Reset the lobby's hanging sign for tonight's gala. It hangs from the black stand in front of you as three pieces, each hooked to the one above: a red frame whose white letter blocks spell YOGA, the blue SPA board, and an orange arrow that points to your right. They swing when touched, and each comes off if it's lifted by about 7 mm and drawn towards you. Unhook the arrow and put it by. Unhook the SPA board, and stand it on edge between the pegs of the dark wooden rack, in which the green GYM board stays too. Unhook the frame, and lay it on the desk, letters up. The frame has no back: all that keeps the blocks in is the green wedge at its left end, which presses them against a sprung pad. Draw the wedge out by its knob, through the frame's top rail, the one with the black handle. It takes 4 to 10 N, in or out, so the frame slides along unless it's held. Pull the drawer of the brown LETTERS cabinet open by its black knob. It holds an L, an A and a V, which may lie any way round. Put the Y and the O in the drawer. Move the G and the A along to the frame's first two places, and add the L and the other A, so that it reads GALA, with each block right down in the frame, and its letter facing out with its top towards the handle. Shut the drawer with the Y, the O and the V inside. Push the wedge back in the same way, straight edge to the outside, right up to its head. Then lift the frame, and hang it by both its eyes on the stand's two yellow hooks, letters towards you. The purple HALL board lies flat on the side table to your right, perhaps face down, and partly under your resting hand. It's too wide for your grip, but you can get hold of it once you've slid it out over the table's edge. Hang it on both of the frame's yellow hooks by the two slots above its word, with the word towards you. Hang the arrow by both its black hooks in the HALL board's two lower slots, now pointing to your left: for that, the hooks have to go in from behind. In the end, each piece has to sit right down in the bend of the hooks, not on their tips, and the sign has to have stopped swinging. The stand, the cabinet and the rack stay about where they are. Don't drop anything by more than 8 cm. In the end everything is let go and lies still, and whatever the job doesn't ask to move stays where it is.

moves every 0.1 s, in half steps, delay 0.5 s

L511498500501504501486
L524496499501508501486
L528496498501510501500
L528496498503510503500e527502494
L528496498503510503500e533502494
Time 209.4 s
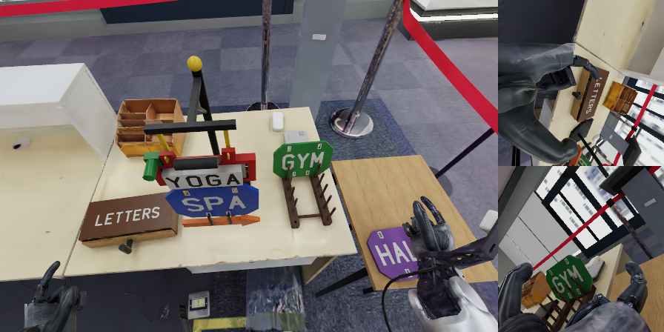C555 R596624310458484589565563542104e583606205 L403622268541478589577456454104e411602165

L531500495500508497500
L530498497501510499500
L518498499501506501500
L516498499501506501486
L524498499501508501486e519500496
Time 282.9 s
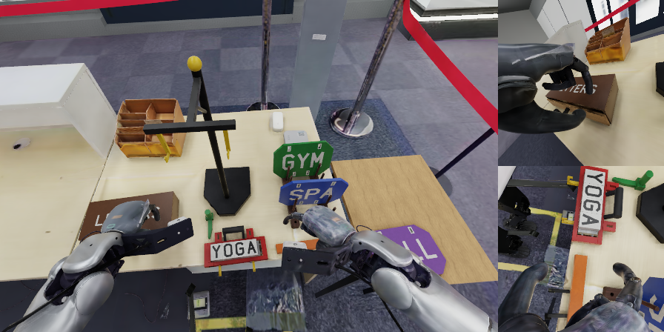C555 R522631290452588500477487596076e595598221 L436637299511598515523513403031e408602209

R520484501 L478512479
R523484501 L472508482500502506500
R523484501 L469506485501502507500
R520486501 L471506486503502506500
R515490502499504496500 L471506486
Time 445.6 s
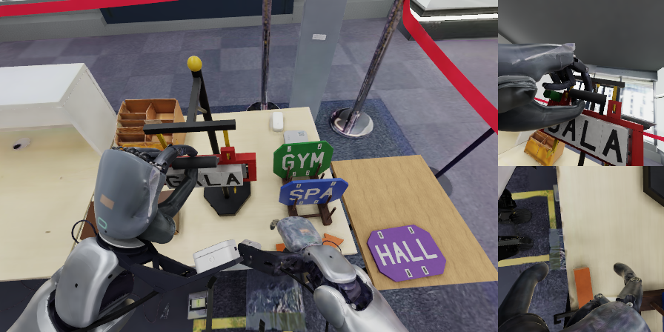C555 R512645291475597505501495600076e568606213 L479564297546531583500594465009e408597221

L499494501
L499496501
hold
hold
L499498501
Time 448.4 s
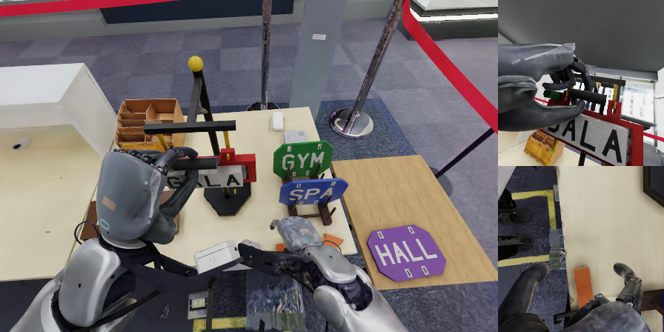C555 R512645291475597505501495600076e568606213 L478565297546530583501594466009e408598221

L492500497499498501506
L488498492499498501506
L483502491
L485504492497498503508
L486504494497496503508
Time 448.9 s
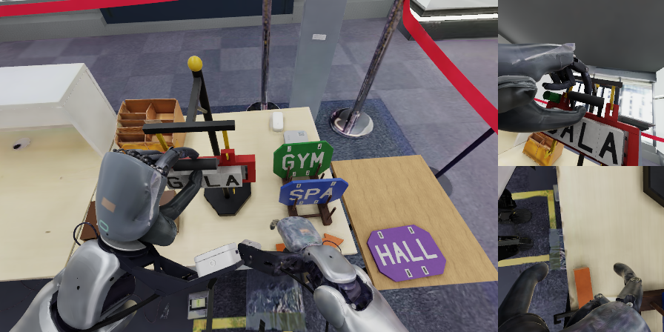C555 R512645291475597505501495600076e568606213 L479564296547530583500594466021e408598221

L486502494
L486502494
L486504497
L487506498
L489506500
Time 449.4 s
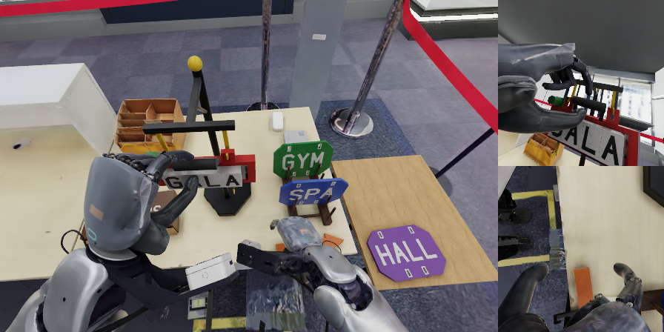C555 R512645291475597505501495600076e568606213 L478563293547530583500594466029e406598219

L489504500499498501507
L489504500499498501507
L489504500
L487504498
L487504498
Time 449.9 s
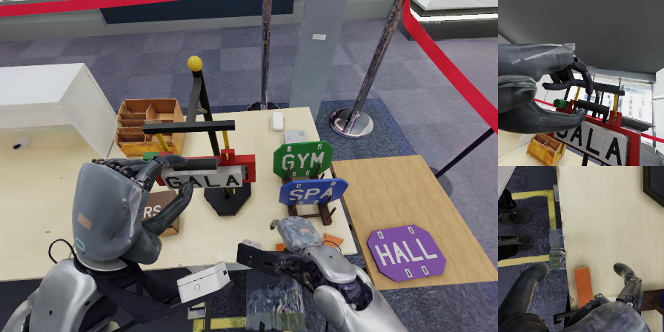C555 R512645291475597505501495600076e568606213 L476562290547530583500594466031e404598218

L489504500
L489504500
L489504497
L489504500e500506489
L491506503e502504490
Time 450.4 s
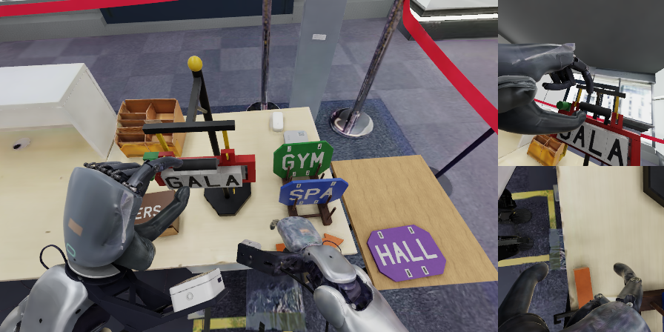C555 R512645291475597505501495600076e568606213 L475561288547529583500594467036e403598217

L497508503
L496506504
L494506505
L494506505
L494506505
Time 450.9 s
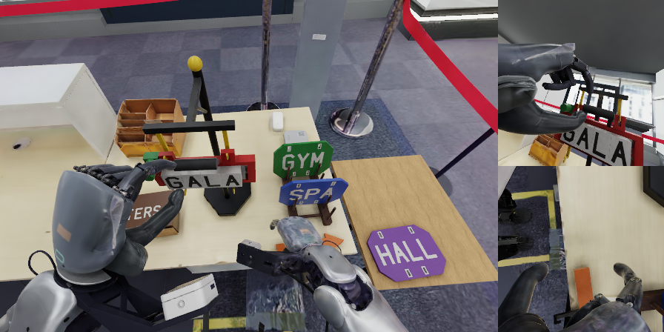C555 R512645291475597505501495600076e568606213 L474560287547529583500594467036e402599215

L494506505
L494506505
L496506504
L497504503
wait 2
R513502499 L504504499496502501500
R523504498500498497500 L510508496493504501500
R531508495500498494500 L514506492492506500500
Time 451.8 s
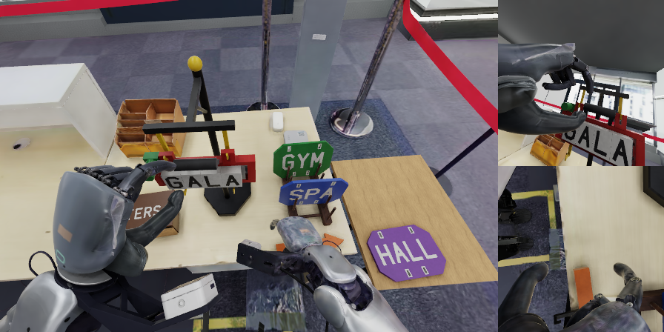C555 R512645291475597505501495600076e569606213 L474561287547530583500594466036e402599215

R531508495 L516504491492506500500
R531508495502498496500 L515504489494506500500
R531508495 L514504492494506500500
R533508497502498496500 L514506492493506501500
R527506497 L513504491494506500500
R527506497500498497496 L514502492494506500505
R528506498500498497500 L514504492493506501505
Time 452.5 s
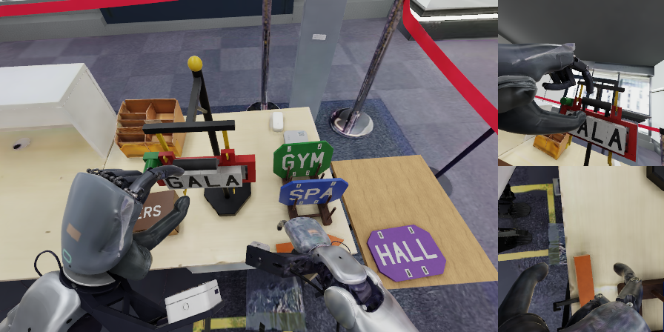C555 R517646290477597506500494600077e572606212 L476563286549536579498591459036e403599215

R531506498500500494500 L516504491493506501500
R531506495 L516504491494506500500
R531508495500498497500 L516502491493506498500
R533508497500498497500 L514504492492506500500
R531506498500500494500 L516504491494506500500e516506493
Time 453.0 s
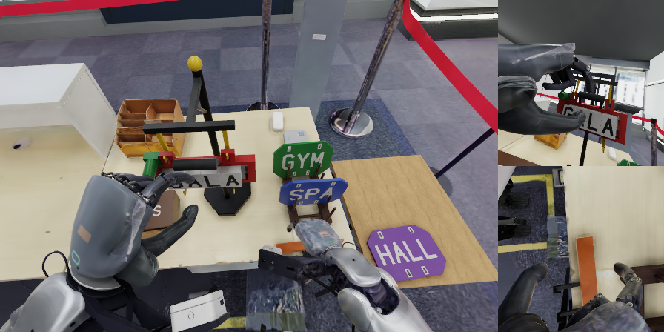C555 R524647290480598507498493600076e578606211 L479566284552542574495588453038e403599215

R526504498 L514502492494506500500e516506493
R527506497 L514506492493504498500
R531506498500498497500 L514506492494504500500
R533506500 L516508491493506501500
R533504500499500496500 L514506492492506500500
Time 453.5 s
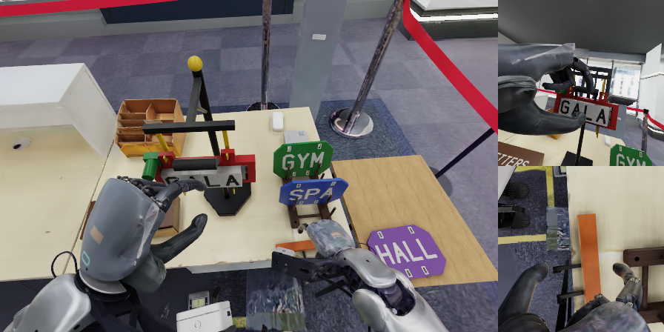C555 R531648290483598507497493600075e583605210 L482568282555548568492585447039e405600215

R531506498 L514504492492506500500
R531504498499498496500 L516504491493506501500
R531506498 L516504491494506500500
R528504498 L513502493496506498500
R528504498499500496495 L514506495494506500505
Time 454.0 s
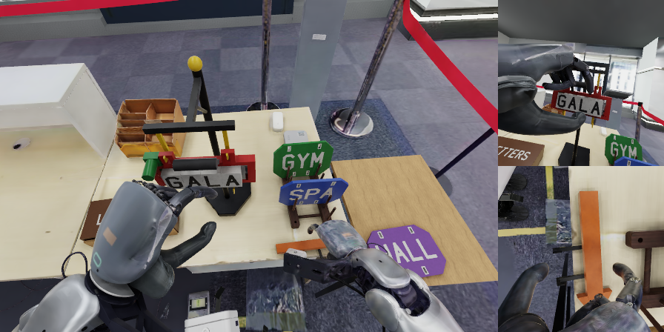C555 R538649290485599507496492600075e587604210 L485570281557553563489581442039e407601214

R530504500499500496495 L516508493493506501505
R531504501497500497500 L517506492493506501500
R531504501 L516506493493506501500
R532502503497500497500 L516506493493506498500
R532502503 L516508493493506498500
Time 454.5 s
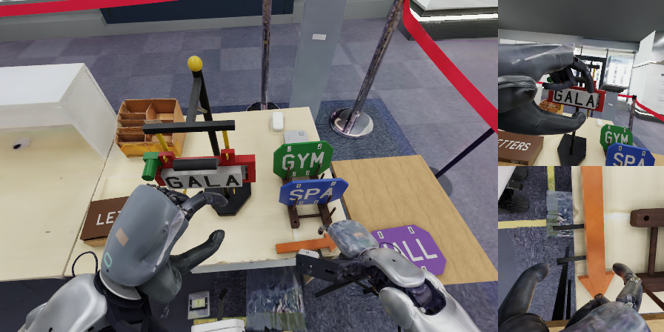C555 R545650289488599506495493600073e591603209 L488573279560557556486577437040e409601214

R532502503499500496500 L517508492493506501500
R527502502 L514508492493504501500
R528502504497500497500 L513506493494504500500
R530500505496502498500 L516508493494506500500
R531500507496502496500 L517510492493506501500
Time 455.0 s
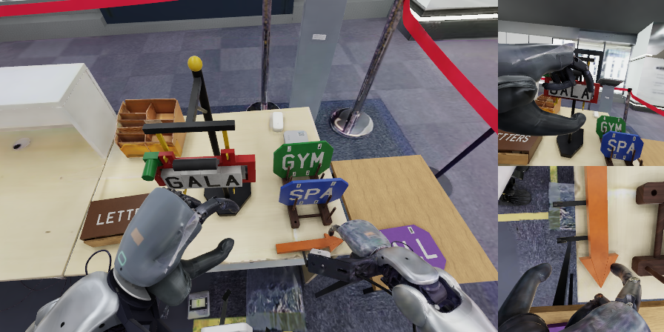C555 R552651290490599504494495600070e595601209 L492575277562561549483572433042e410601215

R532500505 L517510492493506501500
R532500505497500497500 L516510493492506500500
R532500505496500498500 L516510493492506500500
R531498507496502498500 L517508492494506500500
R528498507 L516506493494506500500
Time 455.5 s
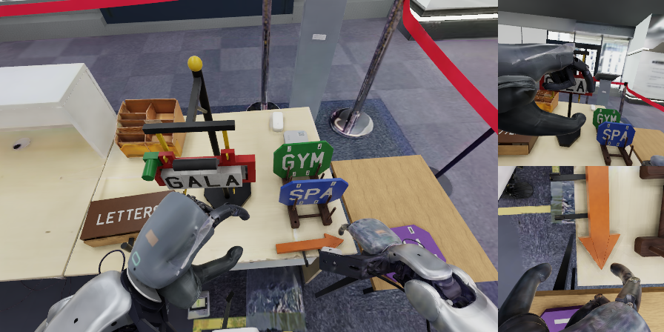C555 R559651290493600502495498600070e598600210 L495578276564565542479567429042e412601215

R527500505497500497494 L516508493494506500506
R531500507494500497494 L516510493494506500506
R532498508494502497500 L517510492493506501500
R531496510494502497500 L517510492493506501500
R531496507 L517510495492506500500
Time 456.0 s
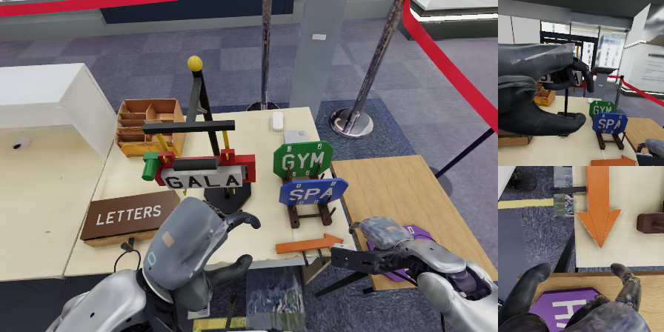C555 R567651292495600499495501600070e601598211 L498582274565568534475561425042e414601215

R532496508496502498500 L517512495492506500500
R532498508493502498500 L517510492494506500500
R527496508 L516508493496504501500
R527496508496502498500 L516510493494504500500
R528498509494502497500 L516512493493506498500
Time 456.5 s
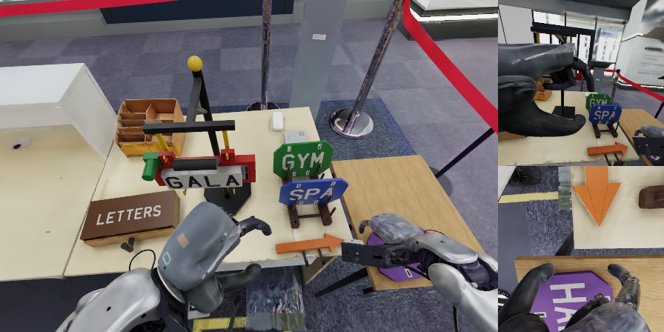C555 R574651293497600494496506600064e603596214 L502585272566570526471556422045e416601215

R529496511494502497500 L517512492492506500500
R529496508493502498500 L519514494493506501500
R529496508494502500500 L520514492493506501500
R531496510494502500500 L519512494493506501500
R531496510493502498500e512482522 L519510494493506498500
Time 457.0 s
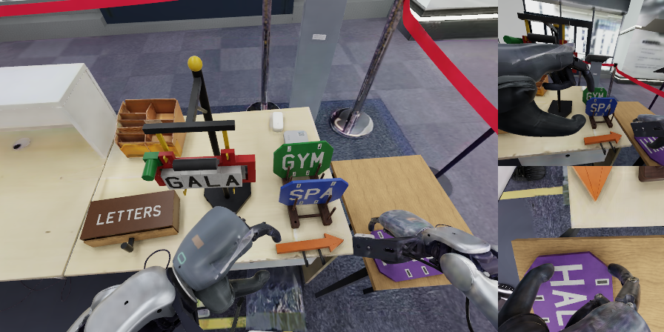C555 R580651295498599489497511599064e605593216 L505589271567572519468551420046e418602215

R525496509 L516508493494506500500
R528494509494500497500 L516510493494506500500
R528496509493500498500 L519514494494506500500
R531494512494502497500 L519514494493506501500
R531494510493502498500 L519512494492506500500
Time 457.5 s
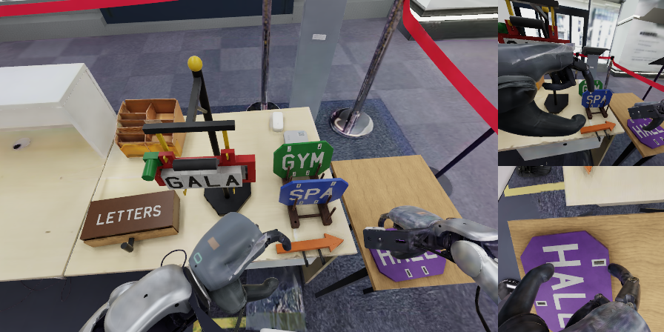C555 R587651296498599483499517599064e607591220 L509593269567574510463544418046e421602216

R531494510493502498500 L519512494493506498500
R531494512494502497500 L519514494494506500500
R527494511494502497500 L519512494494504500500e502494514
R525494509494502500500 L517510495494504500500e502492517
R514498506 L506504503
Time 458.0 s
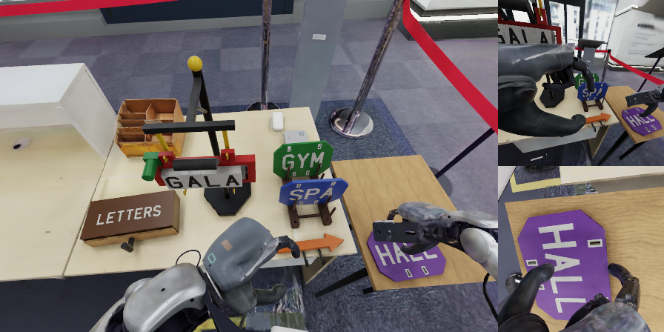C555 R594650299499597478500522597064e608587225 L513598267566575501459538417046e423601216

R504498504 L507504499499502501500
L513508496496504501500
L514510495494506500500
L513508496496504498500
L511506498497504500500
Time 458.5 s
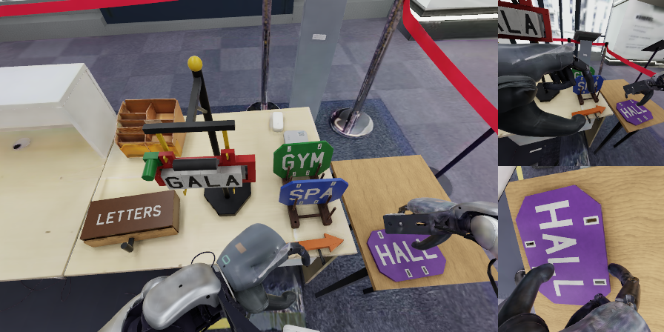C555 R601649301500596472502528596063e608584230 L517602266566575494456533416046e424601218

L510504496e498492515
L510504496497502500500e497492517
L504506504
L504504502499502501500
L507502499
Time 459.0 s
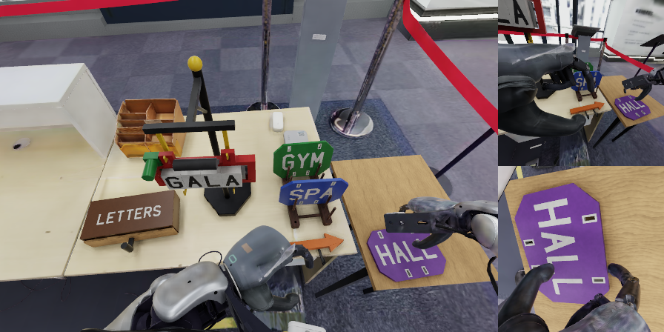C555 R601649301500596472502528596063e608584231 L519605265565575489453529416046e426600219

L509502497499504499500
L510504496
L510504499497502500500
Re507492502 L509502497e499492514
Re507492502 L509500497497504500500e498492515
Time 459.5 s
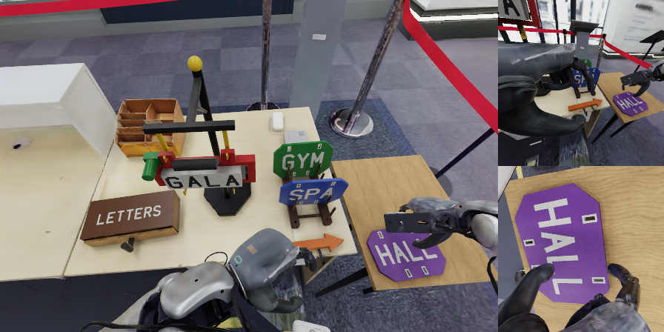C555 R601649301500596472502528596063e608583231 L521607264565575486452526416046e426599221

R507498502 L504504504
R504498502 L507504502
L507500499499502499500
L504498499
L501496501
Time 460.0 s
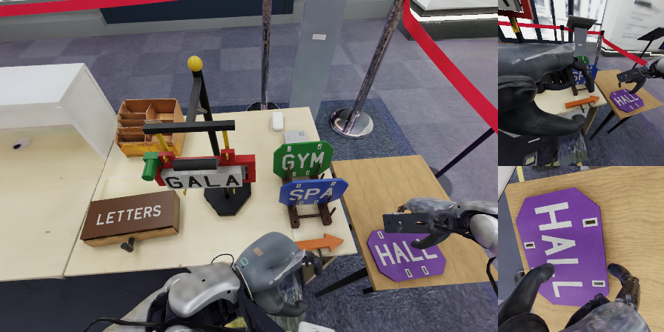C555 R600649301499596472501528596063e608583231 L523608263565574482450524417046e427599222

L503496500
L503496500
L503496500
L503496500
L503496500
